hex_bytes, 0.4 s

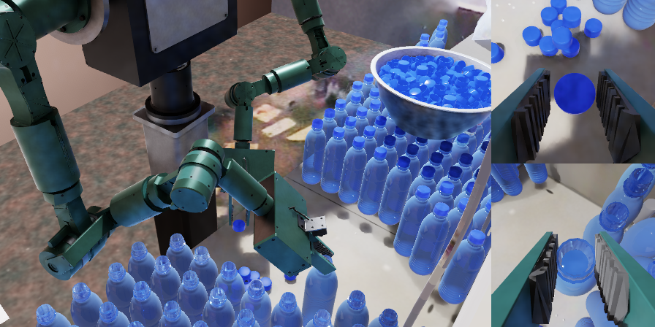R 138 635 528, 66 75 -3, -4 -1 -100, 24. L -15 771 762, -4 76 -65, -100 -2 3, 31. Base. Camera 873, 0 62 78, 100 0 0

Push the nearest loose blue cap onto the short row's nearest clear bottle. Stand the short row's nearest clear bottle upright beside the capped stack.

800800800803800809BB58E84E43A68CD860653A64800800800
